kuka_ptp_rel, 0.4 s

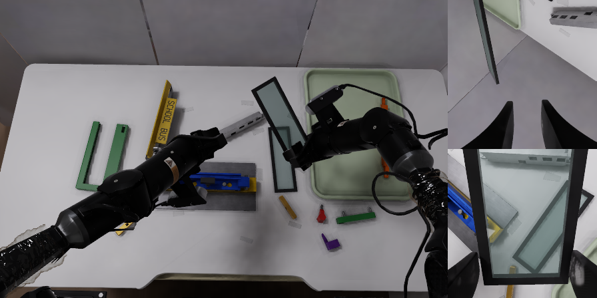R joints 9 95 -64 32 49 -47, 344 -163 173, 22 45 -87, 63 -74 -23, 70. L joints -45 83 -53 55 10 70, 326 28 262, 69 -50 -52, 3 74 -67, 21. Camera 32 2 929, 37 0 -93, 2 -100 1

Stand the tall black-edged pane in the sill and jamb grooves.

R: PTP_REL {A1 0.52, A2 -0.28, A3 -0.35, A4 1.91, A5 0.32, A6 -2.27}
R: GRIP(29.0)
L: PTP_REL {A1 10.93, A2 1.61, A3 -3.97, A4 20.52, A5 -17.49, A6 -16.94}
L: GRIP(20.1)
